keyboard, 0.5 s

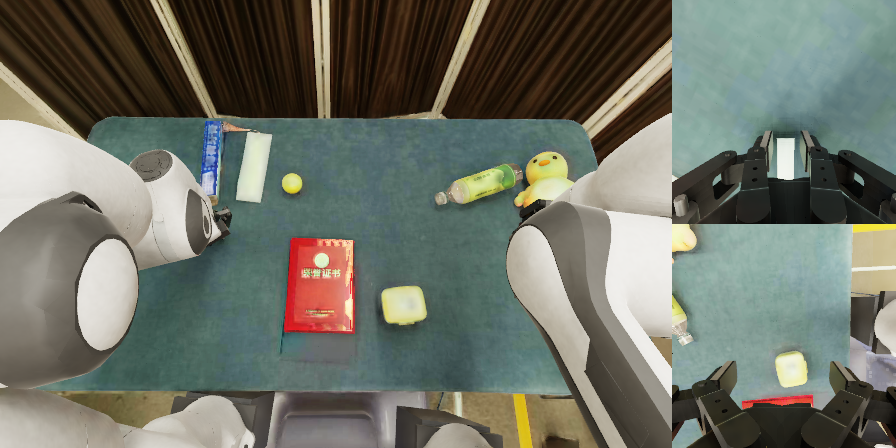R 286 543 150, -1 100 -3, -11 -3 -99, 85. L -291 822 299, -1 100 0, -84 0 -54, 26. Camera 850, 0 93 38, 100 -1 0

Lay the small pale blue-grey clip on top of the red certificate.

L> x26
